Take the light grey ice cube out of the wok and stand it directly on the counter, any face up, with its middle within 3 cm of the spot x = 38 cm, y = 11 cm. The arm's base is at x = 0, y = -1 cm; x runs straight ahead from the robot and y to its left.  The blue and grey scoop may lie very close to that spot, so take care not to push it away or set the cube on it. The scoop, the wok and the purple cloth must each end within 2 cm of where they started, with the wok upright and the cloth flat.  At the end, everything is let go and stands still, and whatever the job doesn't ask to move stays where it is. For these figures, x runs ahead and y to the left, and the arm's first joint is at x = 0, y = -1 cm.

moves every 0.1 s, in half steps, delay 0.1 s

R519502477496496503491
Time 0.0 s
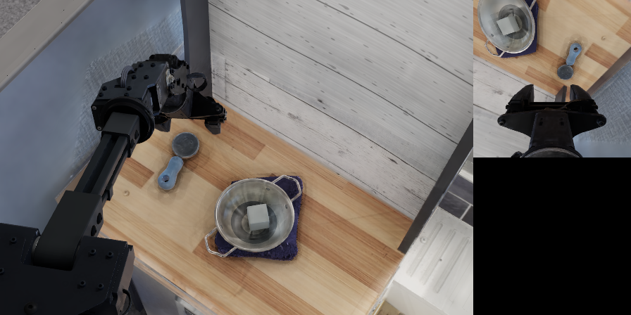C563 R482686358517595525402514513052

R538510452487492506491
R544508452489496506495
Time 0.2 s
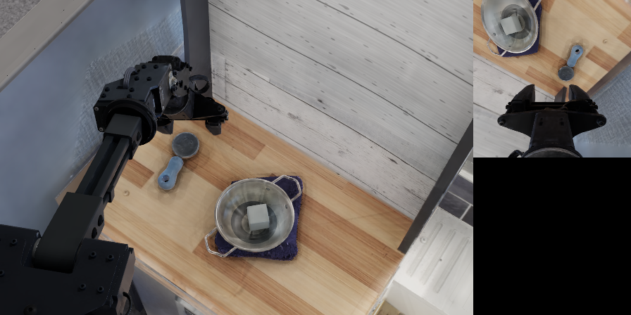C563 R482686358516596525401514509048

R547510447489498508500
R547512441487494508500
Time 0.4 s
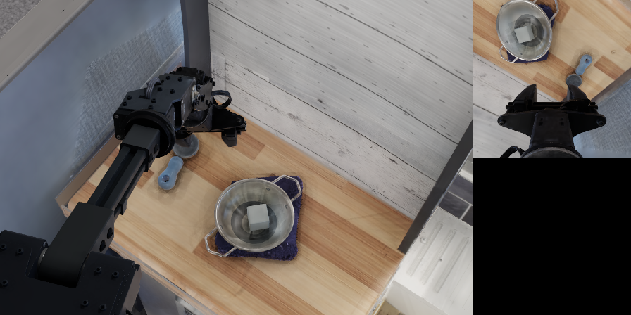C563 R488686352513596523401513504044

R547512441487498508500
R543512446487498508500
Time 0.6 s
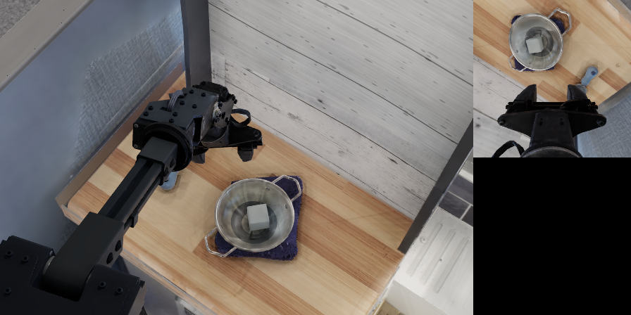C563 R493687347511597520401511500044

R538514450487496508500
R533516457489498508500
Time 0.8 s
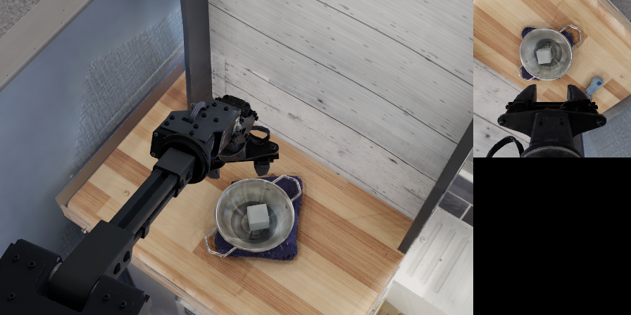C563 R497688343509598517401510497044

R522512469491500505500
R515516474491498505500
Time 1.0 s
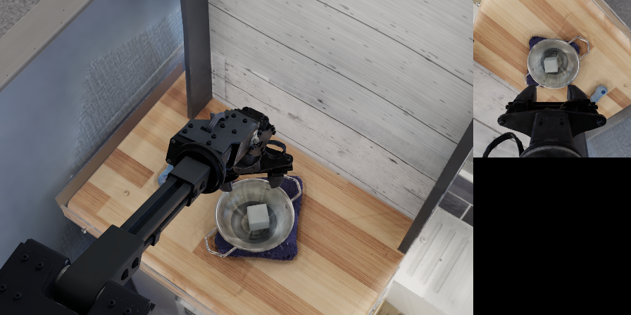C563 R500688340508599515401509495044

R509522477489496508500
R505524479489498508500
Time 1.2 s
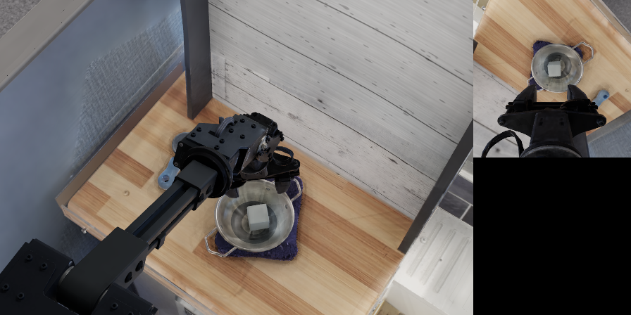C563 R502689338507599514401509492044

R506522481489498508500
R502522484489498508500
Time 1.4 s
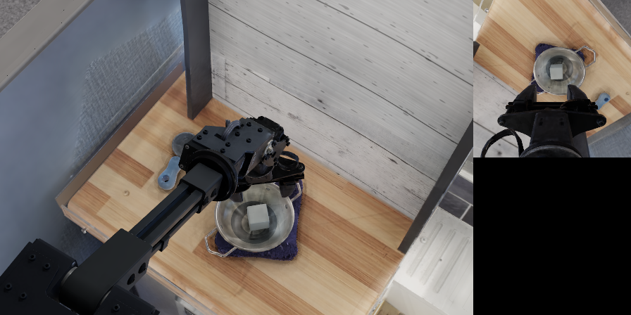C563 R503689337507599513401508491044

R500522488489498508500
R497524490487494510500
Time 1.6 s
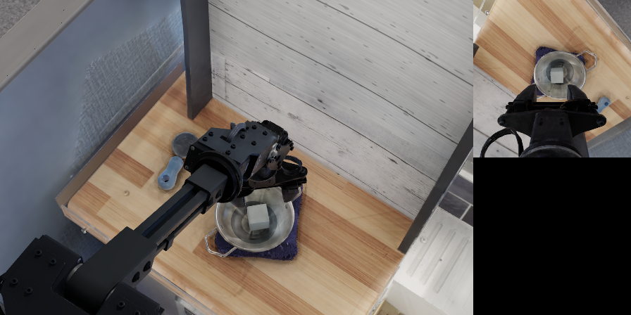C563 R503690336505599511401507489044

R497526492485494510500
R495522493487496508500
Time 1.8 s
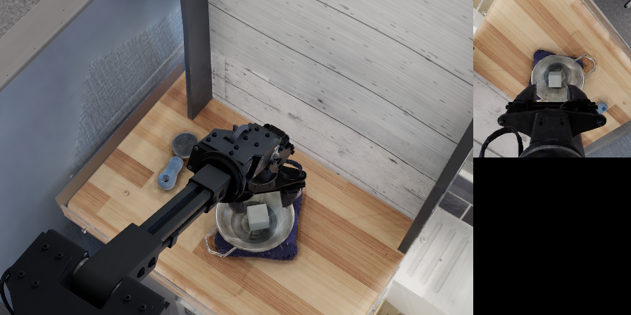C563 R503692335503600507401504486044

R497516494493500505500
R497512494494500503500
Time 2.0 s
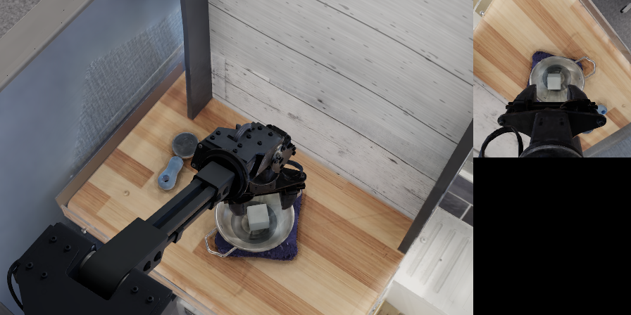C563 R503694335501600505401502485044

R497510496494500503500
R497510494494500503500
R497508494
R497508494494500503500
R499506496
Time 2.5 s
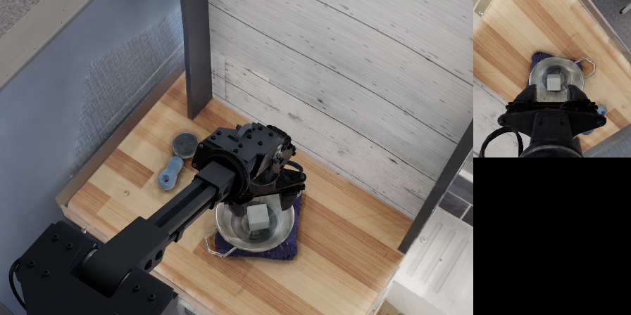C563 R503694335501600504401501485044

R500504498
hold
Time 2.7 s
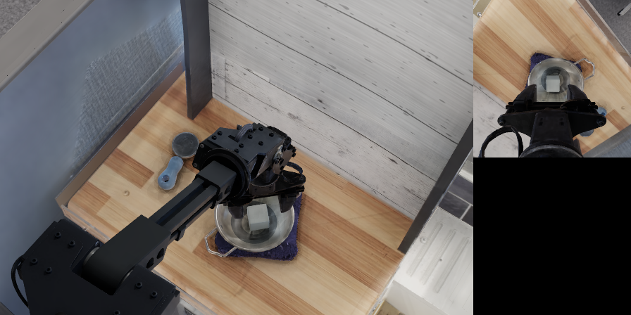C563 R502695335500600503401500485044

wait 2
R498516502
R498530502500502502500
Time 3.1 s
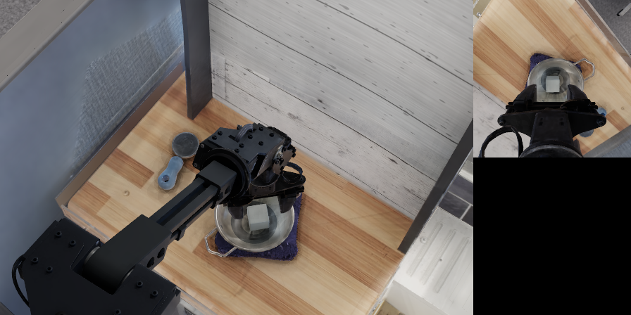C563 R502695334500600502401500485044

R496526501
R498522502
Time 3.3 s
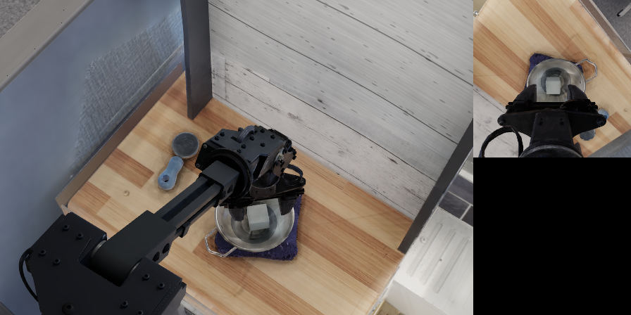C563 R503697335499600502401500485043

R498522502
R496524501
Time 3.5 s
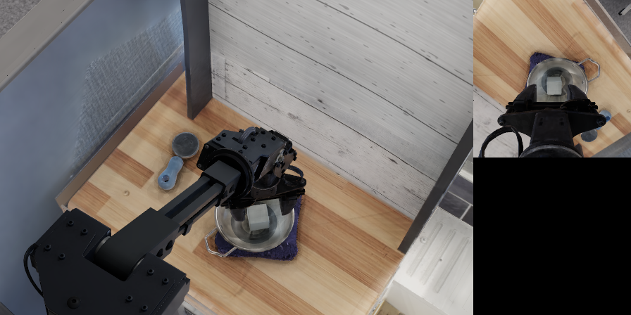C563 R503699335500600502401500485043

R496520501
R496518501
